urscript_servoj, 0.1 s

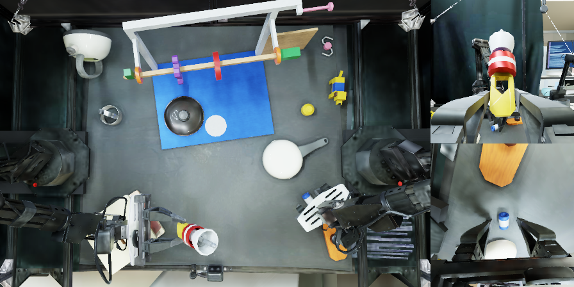R joints 31 -8 57 0 39 -95, -112 -276 15, -1 1 -100, -60 80 1, 56. L joints -38 7 54 144 87 -162, -146 70 244, 0 -94 34, -100 0 -1, 32. Camera 3 -10 870, 6 1 -100, 0 -100 -1
servoj([0.5415, -0.1360, 0.9873, 0.0054, 0.6874, -1.6499]) # right
rq_move(29) # right
servoj([-0.6634, 0.1220, 0.9386, 2.5163, 1.5177, -2.8274]) # left
rq_move(126) # left

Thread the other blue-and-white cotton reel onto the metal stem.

servoj([0.5490, -0.1117, 0.9926, -0.0033, 0.6876, -1.6464]) # right
rq_move(31) # right
rq_move(174) # left
